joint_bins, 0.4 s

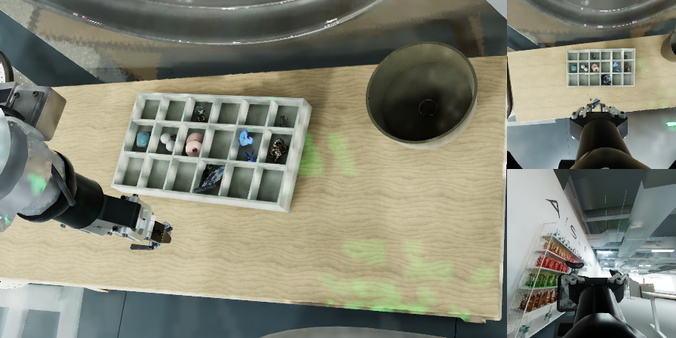R joints -109 55 137 103 44 -19 5, -10 -888 925, 28 -86 44, -96 -25 11, 98. L joints 127 34 -54 -123 -143 19 -43, 280 269 269, 0 0 -100, -6 -100 0, 24. Camera 151 -185 933, 27 45 -85, 16 -89 -42

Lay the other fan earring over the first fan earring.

128 128 128 128 128 128 128 255 128 144 114 138 107 132 126 41
